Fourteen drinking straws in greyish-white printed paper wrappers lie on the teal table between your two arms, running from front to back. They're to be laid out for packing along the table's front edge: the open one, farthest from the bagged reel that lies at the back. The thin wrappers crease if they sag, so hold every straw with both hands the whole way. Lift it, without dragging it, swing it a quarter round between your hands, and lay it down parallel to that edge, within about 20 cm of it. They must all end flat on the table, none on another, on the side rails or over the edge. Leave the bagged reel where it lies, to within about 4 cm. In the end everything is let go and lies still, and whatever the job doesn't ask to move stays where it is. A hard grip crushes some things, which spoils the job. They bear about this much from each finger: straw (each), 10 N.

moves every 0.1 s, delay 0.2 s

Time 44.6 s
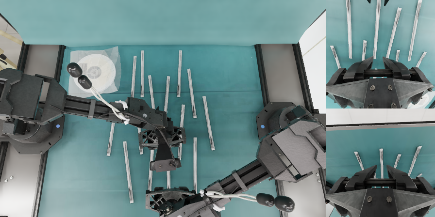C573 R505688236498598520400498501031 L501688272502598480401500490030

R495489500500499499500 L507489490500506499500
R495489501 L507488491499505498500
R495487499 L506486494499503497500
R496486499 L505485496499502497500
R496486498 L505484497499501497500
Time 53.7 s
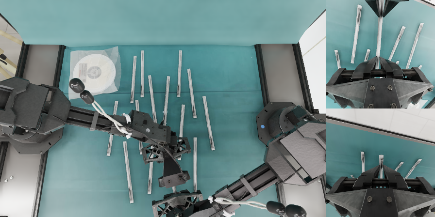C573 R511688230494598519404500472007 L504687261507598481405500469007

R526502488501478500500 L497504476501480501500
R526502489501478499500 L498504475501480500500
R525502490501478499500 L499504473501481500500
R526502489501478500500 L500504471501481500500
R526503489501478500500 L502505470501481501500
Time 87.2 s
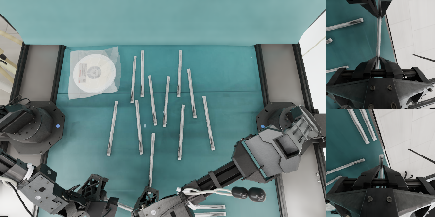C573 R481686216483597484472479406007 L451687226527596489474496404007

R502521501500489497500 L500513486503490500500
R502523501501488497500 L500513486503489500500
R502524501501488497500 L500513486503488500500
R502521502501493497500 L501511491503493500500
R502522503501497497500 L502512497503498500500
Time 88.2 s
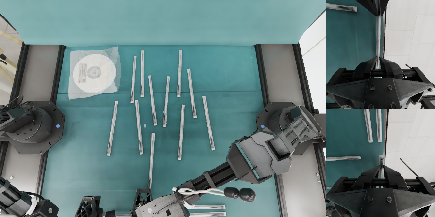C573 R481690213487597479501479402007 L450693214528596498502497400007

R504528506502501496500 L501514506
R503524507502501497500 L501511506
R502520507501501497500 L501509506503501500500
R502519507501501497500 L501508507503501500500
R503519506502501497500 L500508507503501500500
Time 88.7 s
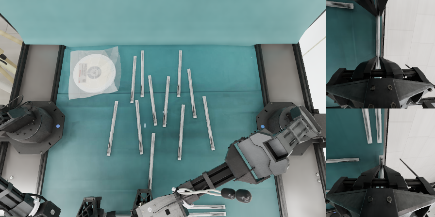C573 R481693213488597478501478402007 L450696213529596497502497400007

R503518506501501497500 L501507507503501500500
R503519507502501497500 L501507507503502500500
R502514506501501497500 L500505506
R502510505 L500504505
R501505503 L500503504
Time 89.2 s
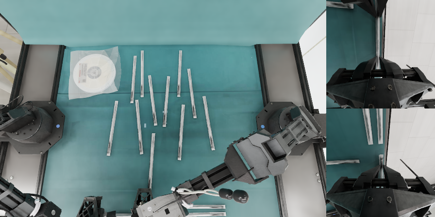C573 R481695213488597479501479402007 L450697214529596499501498400007

R502502501
hold
hold
R501499498
hold
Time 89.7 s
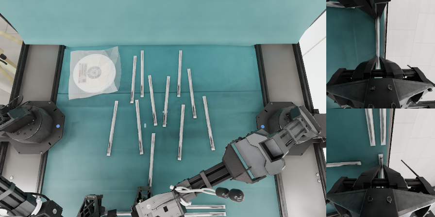C573 R482698215490597479500479402007 L450698215529596499501499400007

R500500499500500500514 L499500500500500500514
R501500499500500500514 L499500500500500500514
R500500499500500500509 L500500500500500500509
hold
hold
hold
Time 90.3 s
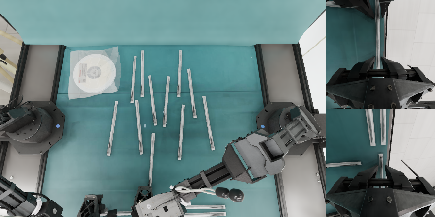C573 R482698215490597479500479402020 L450698215529596499501499400019

R500499498
R500489499 L499489499
R500478499 L500478499
R502471502500503500506 L499471498499503501507
R503466505500506501506 L500467495498506501507
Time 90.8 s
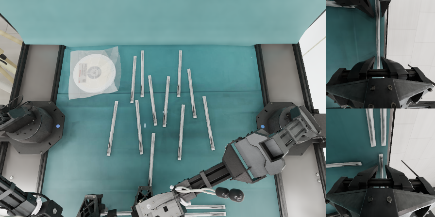C573 R482697215492598480500480402021 L450697216528596501500501400019

R509469515500512501500 L501473494497511502500
R516478524501517499500 L500481496497515504500
R518485531502520498500 L502487497498518505500
R517489536502521497500 L503489497498518505500
R515489538501520497500 L505490497499518505500
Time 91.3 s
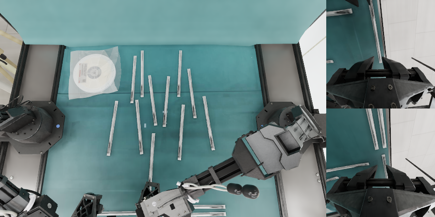C573 R488690222492598484480483404026 L448691216521598497478502402026

R514490540501520497500 L508488496498518505500
R513490541500521497500 L512488495499518505500
R512491541500521497500 L514490497500518505500
R508492541500520497500 L517493498501518505500
R507493540500520496500 L518496499502518505500
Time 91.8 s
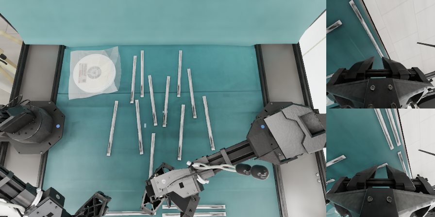C573 R494689237494599488452487413026 L449689217511599495451501413026

R504493539499521496500 L523495501502518505500
R503494539499521496500 L525495503502518505500
R501493537499521496500 L528495505503518504500
R499493534498521496500 L530494507503518504500
R498494530498520496500 L531494509504519503500
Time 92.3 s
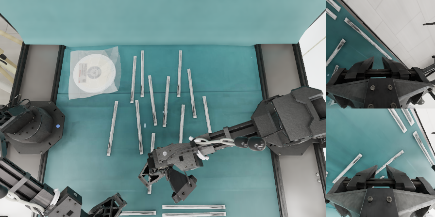C573 R496688257497599489424491435026 L458688220501600499424500435026

R496494528498520497500 L532495511504519503500
R494496525497520497500 L533497515504519502500
R491497522497521497500 L534498516504518502500
R490500518497521497500 L534500520505518501500
R490505515497520496500 L533501521505518501500
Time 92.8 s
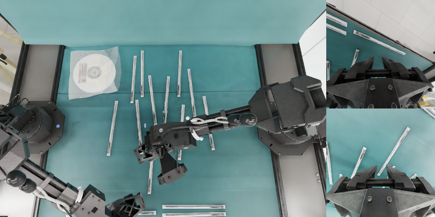C573 R494687269499599487407494462026 L470688226496600508407499463026

R494505508497513497500 L523499513502512500500
R494504505497511498500 L520498511502510500500
R494504504497512498500 L519498511502511499500
R494505504498512498500 L519498512502511499500
R496503503498509499500 L516497509501507499500
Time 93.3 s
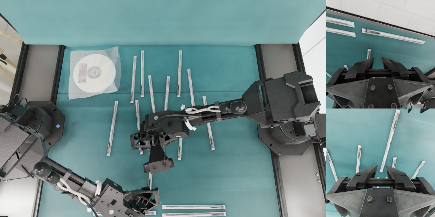C573 R491689273500599483401498485026 L480690234496599516401499485026

R496502501498507499500 L513496507501506499500
R496501500498507499500 L512496506501506499500
R497502500499507499500 L512495505501505498500
R497501501499506500500 L512494505500504498500
R497501500499506500500 L511495505500504499500
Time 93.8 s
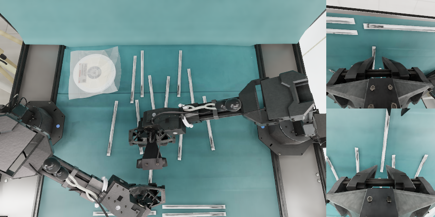C573 R490689274500598481400499497026 L484691238498598520400499497026

R497501501498506500500 L511495505500505499500
R497502501498506499500 L511495505500504498500
R498502501499504499500 L509495503500503498500
R498501501 L507494500
R498500499 L505495498
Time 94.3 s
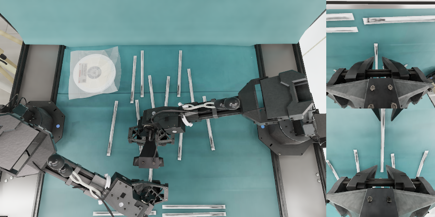C573 R490690275499598480400500504026 L486691241500597522400499504026

L505495498
L505495497
L504495497
L502497498
L501498500
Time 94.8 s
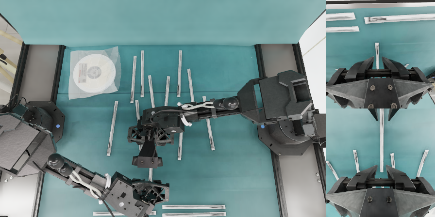C573 R489690275499598480400500505026 L487691241501597522400500505026

L501498500
L501498499
L501498499
hold
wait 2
R500506499 L500506502
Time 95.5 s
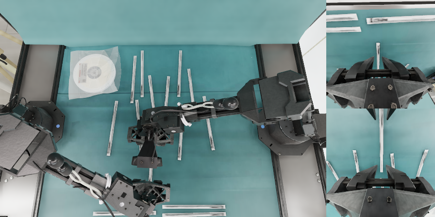C573 R489690275499598479400500505026 L488690241501598522400500505026

R499511498 L500512503
R500513499500501500500 L499515504
R502513499 L496518505
R502512499 L495518505
R504513500 L494518505
R504513500 L495517504
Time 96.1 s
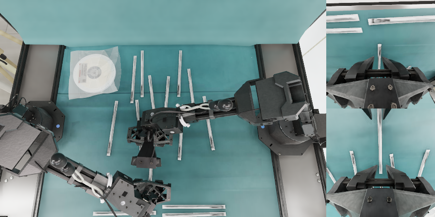C573 R488694275498598479400499506026 L489693241503598520400502505026

R504512499 L495517504
R504512500 L495517505
R504508500 L495513504
R505506499 L494510504
R504503499 L494509504
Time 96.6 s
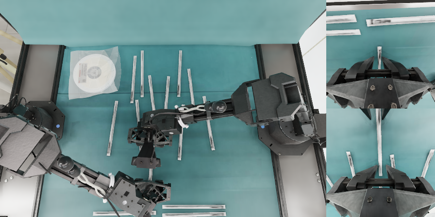C573 R488697275498598479400500507026 L489696241503598520400502506026

R504503499 L495508504
R504504499 L494508504
R504503499 L494508504
R503502500 L496507504
R502501500 L498504502
hold
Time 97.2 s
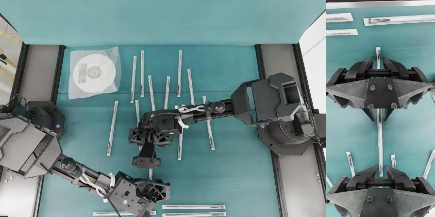C573 R489698275499598479400500507026 L488698241502598521400501505026

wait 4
L499501501
L499501501
hold
hold
L499500501
L499499501
R500501500500500500481 L499499501500500501481
R500501500500500500481 L499499501500500501481
R500501500500500500490 L500499500500500500490
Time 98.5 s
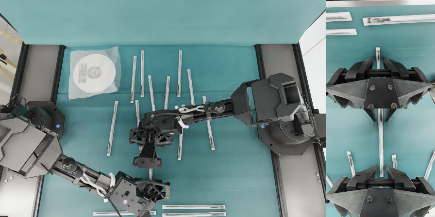C573 R489698275499598479400501506017 L488698242501598521400500505018

hold
hold
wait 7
R500485500 L500484500
R499469500 L500469500
R498470500 L501471500
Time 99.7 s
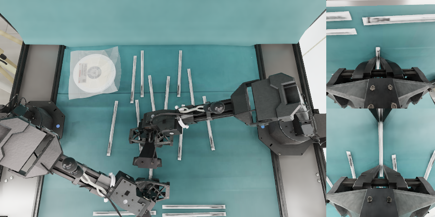C573 R489698275500598479400501506007 L487698242501598522400500504007

R496477498 L504477497
R496486497500500503500 L504487497
R496489498 L504489497
R496489497 L504489497
R496490497 L504489497498501498500
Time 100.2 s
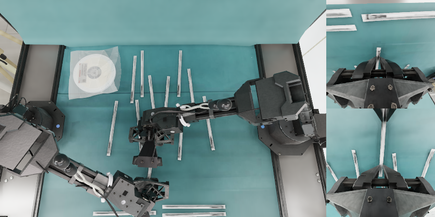C573 R490693275501598480400502506007 L486693243499597523400498504007

R497492497 L504491496
R497494498 L503494498
R498497499 L503497499
R499498500
R498498500
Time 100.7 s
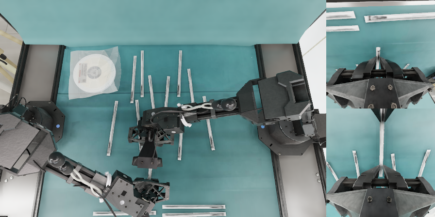C573 R490691275500598480400501506007 L487691242501598522400500505007

hold
hold
hold
hold
hold
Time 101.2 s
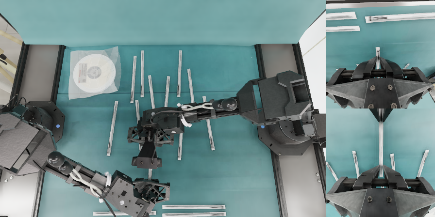C573 R489691274499598480400500506007 L487691242501598521400500505007

R501499498500504500500 L496499498500503500500
R501497496499507500500 L493497497500506500500
R503495489500513500500 L486494492500514500500
R505494483500519500500 L477495488501520501500
R505497478500522500500 L473497485501523500500
R505500475499521500500 L471502485501524500500
R504503475499521499500 L471504486501524501500
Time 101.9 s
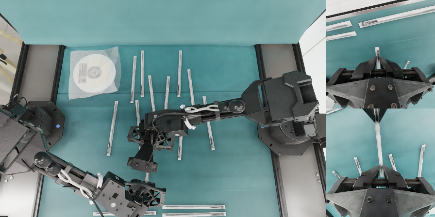C573 R489688271494598480403500526007 L484687239505598520402501522007

R502503473500521499500 L472505487502524501500
R501503471500522500500 L471505487502524501500
R500504469501521500500 L472505488502524500500
R499503468501521500500 L472506489501524501500
R497503467500521500500 L473506490501523501500
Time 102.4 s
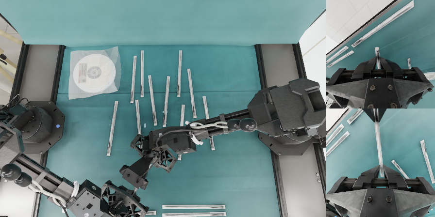C573 R489687260488598483419501559007 L473687232513598517417501556007

R494503467500521501500 L473506491502523501500
R492506467500521501500 L473507491502523501500
R492507466501521500500 L475508493502523501500
R491508467501521500500 L476508494502523501500
R491508467501521500500 L479507496502523501500
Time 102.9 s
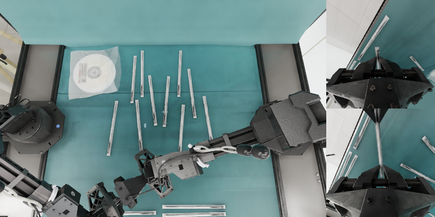C573 R488686244482598488448501586007 L462686225519598510446502584007

R490508468501521500500 L480508497502523501500
R489513470502521500500 L482513499502523500500
R488516473502521501500 L484517500502522500500
R490514485502513501500 L489516502502514501500
R490513489501512501500 L491515503502513501500
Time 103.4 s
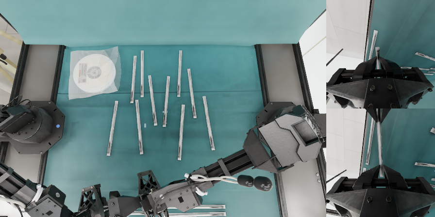C573 R486688228480598495481501598007 L454687221522598502479502598007

R489514491501513500500 L490516504502513501500
R488514491502513501500 L490515504502514501500
R490512497502508501500 L493512504502508501500
R492513502502504501500 L494515504502504501500
R493514506 L495517504
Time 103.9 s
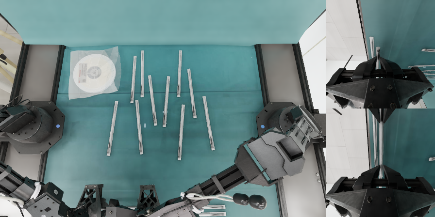C573 R484691221480598498498501600007 L452690220523597499497502600007

R493515508 L495520505502501502500
R493516509 L495521506503500502500
R493515509 L494524507504500503500
R493515509 L493525507504500503500
R494515509 L494524506503500503500
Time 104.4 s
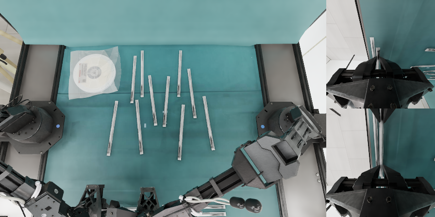C573 R484694219480598499500501600007 L453692220524597497499503600007

R494513510 L494521506504500503500
R495512511 L493519507504500503500
R495510511 L493518508504500503500
R496510511 L494516507503500503500
R496510511 L493517507504500503500
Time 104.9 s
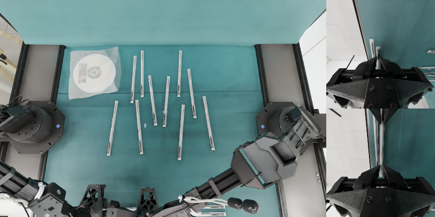C573 R483695219479598498500502600007 L453694219524597497500503600007

R496510511 L493517508504499503500
R497508510 L494513507503499502500
R498506507 L496508504
R500504504 L498503501
R501503502 L498501500
R501502500
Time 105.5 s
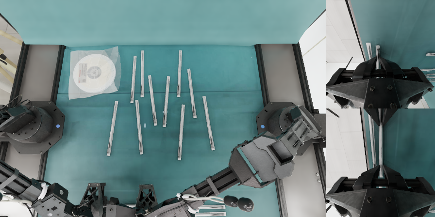C573 R482697222479598500500500600007 L451697221522598500499500600007

R502502501
hold
hold
R501500498
hold
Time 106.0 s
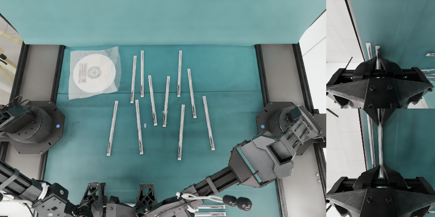C573 R482698222479598500501500600007 L451698221522598500499500600006

R501499499500500500515 L499500500500501500515
R500499499500500500515 L500500500500500500515
R500499499500499500509 L500501500500500500509
hold
R500499497
R500499498
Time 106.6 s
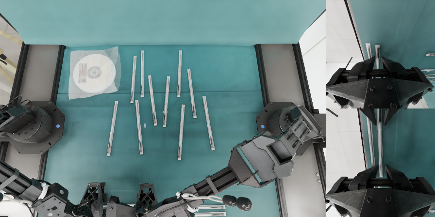C573 R482698222480598501500499600020 L451698222522598500499500600020

R501488498 L500489500
R500477499 L500478500
R501470501499497501506 L503471500499498500506
R500464505498495503506 L508468499498496499506
R506469517498489503500 L517474502498489498500
R512478530498485503500 L524481507498483497500
R509485529498488502500 L522485508498485497500
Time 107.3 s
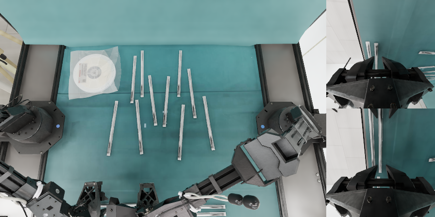C573 R484693224482598500494499600026 L450692223519598503495498600025

R510487530498488502500 L524488509498486498500
R513489532499486502500 L526491511498485498500
R512489527499487502500 L525492511498485498500
R512490530498487502500 L527494514499484499500
R515491533498486502500 L528495515500484499500
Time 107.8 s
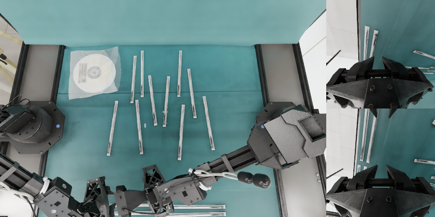C573 R491690237482598495471499596026 L458689228520598506472499596025

R514492531498487502500 L527495515499485499500
R514492534499488502500 L529494516499485498500
R516493534499486501500 L531494518499484498500
R515493532499487501500 L530495517500485499500
R515494534499488501500 L532494519499484499500
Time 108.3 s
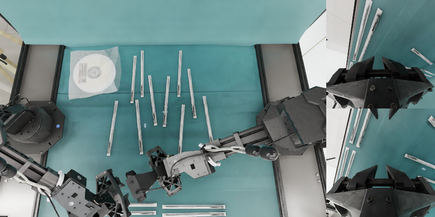C573 R498689252483598490447500585026 L469689236518598511449499586025

R516495535499486501500 L534494520499483498500
R515496533499487501500 L532493518499484498500
R514496535499487501500 L534493520499484498500
R515497536499486501500 L535493521499484499500
R515496532498488500500 L534492520499485498500
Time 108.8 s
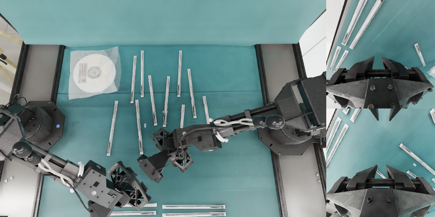C573 R504688266486598487430499571026 L479688244515598515431499573025

R515497533499488500500 L534493521500484498500
R516498534499486500500 L536494522499483498500
R514499529499488500500 L532493519499485498500
R514502530499488499500 L534495522499484498500
R514504530499485499500 L536496523499483498500
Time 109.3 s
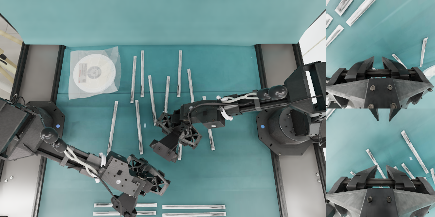C573 R511687283489598483414499551026 L493689254510598519415498552025

R513504526499488499500 L532496519499485498500
R512504525499489499500 L531496520500485498500
R511505522499488499500 L530496519500485497500
R511505521499488499500 L529495517499486497500
R508505515499492499500 L522494513499490498500
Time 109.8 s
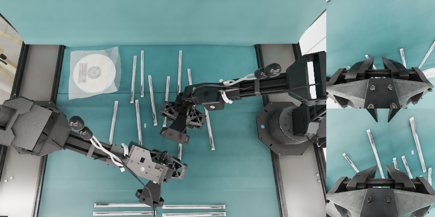C573 R515688294493598481405499530026 L504691263505598521405498531025

R507505511499494499500 L520492511499492497500
R506505508499494498500 L519491509500492497500
R507506507499494498500 L518491508500493497500
R505506507499495498500 L516490508499494497500
R504505506499496498500 L515489509499494497500
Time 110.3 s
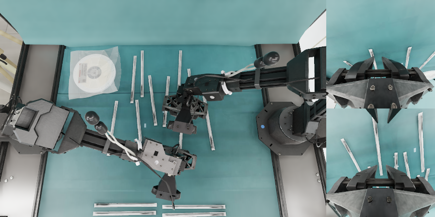C573 R517688300495598480402498518026 L510692267502598522402498518025

R503505506499496498500 L514489508499494497500
R502505506499497499500 L514489507499494497500
R502505506499497499500 L514489506499495497500
R502504505 L512490505499496497500
R501504503 L510489505499497497500
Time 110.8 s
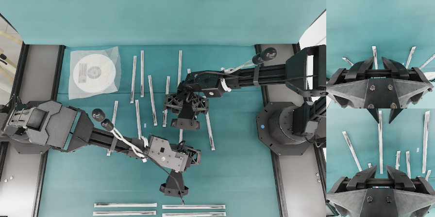C573 R518689302497598480401499511026 L513693269500598522401498511025

R500503501 L508488503499499497500
R500504500 L508488502500499497500
R500504500 L508488502500499497500
R500504500 L507489502499499497500
R500503500 L505491502
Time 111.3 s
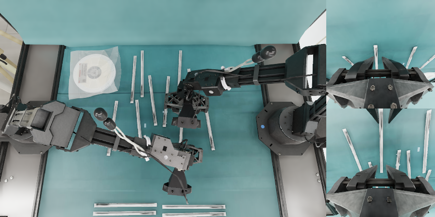C573 R519689303497598480400499510026 L514692270500598522400498509025

L504493502
L503492501
L502495499
L502494500
L501495499
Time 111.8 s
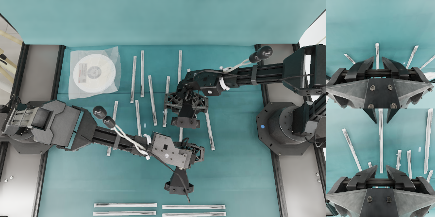C573 R518690303498598479401500510026 L515691271501598522400499508025

L501496499
L500496499
R500506502 L502500501
R500512502 L502504503
R500512503 L502507504
R501511501 L501511504
R502511500 L500513502
R502511500 L498517501
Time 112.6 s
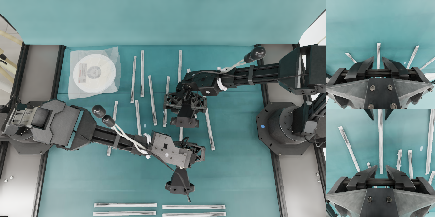C573 R518693304498598479401500510026 L517691271503598521400501508025

R503511500 L497519501
R504511499 L496522501
R505510499 L494524502501501503500
R505507499 L494523502501501504500
R505505498 L493520502501500504500
